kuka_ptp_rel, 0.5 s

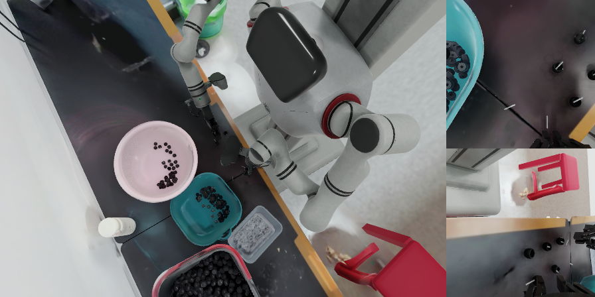R joints 8 92 -126 -91 -95 -52 12, 210 -62 45, 2 70 -71, 1 71 70, 22. L joints -28 -111 141 111 149 97 -206, 168 100 26, 3 -4 -100, -77 -64 0, 8. Camera 346 219 1046, -13 -22 -97, -86 50 0

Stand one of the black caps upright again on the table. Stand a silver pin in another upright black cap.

R: PTP_REL {A1 1.53, A2 0.12, A3 -1.57, A4 -4.35, A5 -7.98, A6 0.42, A7 -9.13}
R: GRIP(21.0)
L: GRIP(6.0)
